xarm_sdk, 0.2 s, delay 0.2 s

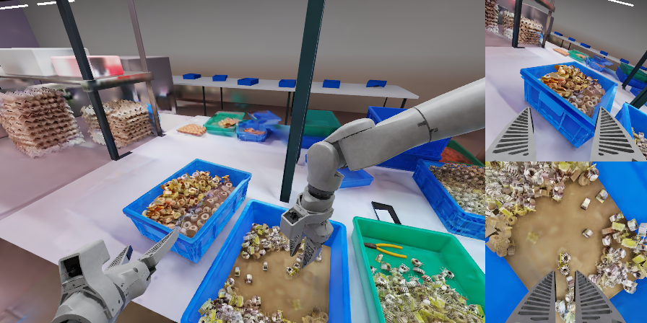R 236 -137 63, -3 6 -100, 85 53 1, 35. L 212 261 165, 92 0 -38, 13 -94 32, 119. Base. Camera -119 26 594, 87 0 -50, 0 -100 0
right.set_servo_cartesian([236.1, -136.9, 63.2, 179.4, -3.8, 122.2])
right.set_gripper_position(245)
left.set_servo_cartesian([212.1, 260.5, 164.7, 139.9, -60.2, 44.2])
left.set_gripper_position(842)
base.move(0.0, 0.0, 0.0)

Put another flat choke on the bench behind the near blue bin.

right.set_servo_cartesian([233.9, -135.3, 34.7, 179.7, -3.9, 124.9])
right.set_gripper_position(119)
left.set_servo_cartesian([212.0, 260.6, 164.8, 139.9, -60.2, 44.2])
base.move(-0.2, -0.2, 0.0)
